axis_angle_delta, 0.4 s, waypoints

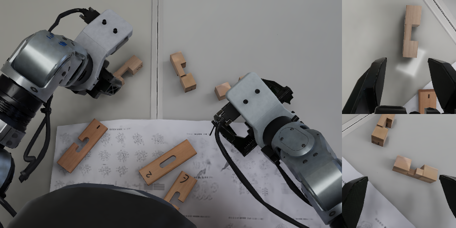R 359 -84 51, 61 48 -63, 73 -65 20, 76. L 367 129 48, 32 -18 -93, -53 -85 -1, 47. Camera 72 -23 737, 34 5 -94, 16 -99 0

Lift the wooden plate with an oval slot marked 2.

right position: -2.2 1.2 1.4; rotation: -0.48 -0.14 0.87 31.6; gripper: 7.6
left position: -5.0 0.9 1.6; rotation: -0.58 -0.80 0.13 9.3; gripper: 4.8
